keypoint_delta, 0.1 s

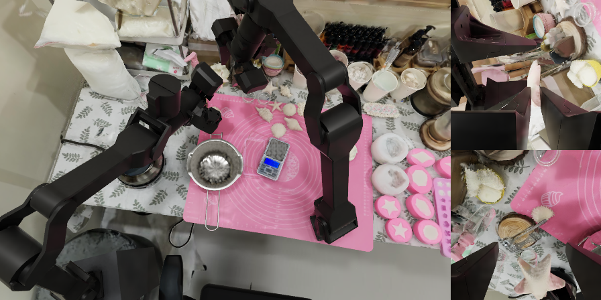R 7 577 401, -30 95 -1, 42 12 -90, 62. L -35 562 363, 54 35 77, -44 89 -9, 6. Camera 742, -1 95 32, 100 1 0

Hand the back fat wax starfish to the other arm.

R523516518502502501511502496 L459475503465544486468561490
